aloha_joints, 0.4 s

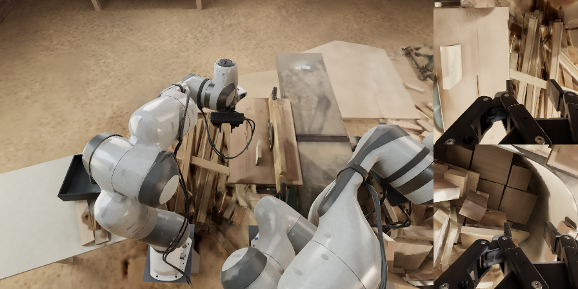R joints -40 -58 -18 -143 -13 94 23, 119 -495 437, 11 -8 -99, 95 30 8, 44. L joints -11 -3 -17 -124 -5 115 -22, 437 -18 268, -11 -1 -99, 4 100 -1, 46. Camera -153 -11 1127, 51 3 -86, 3 -100 -2
[-0.189, -0.059, -0.289, -2.171, -0.086, 2.015, -0.379, 0.52, -0.701, -1.006, -0.306, -2.492, -0.225, 1.636, 0.401, 0.50]

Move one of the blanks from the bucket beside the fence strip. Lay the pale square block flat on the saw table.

[-0.288, 0.417, -0.337, -1.662, -0.039, 1.780, -0.533, 0.53, -0.798, -0.771, -0.491, -2.299, -0.316, 1.621, 0.400, 0.50]
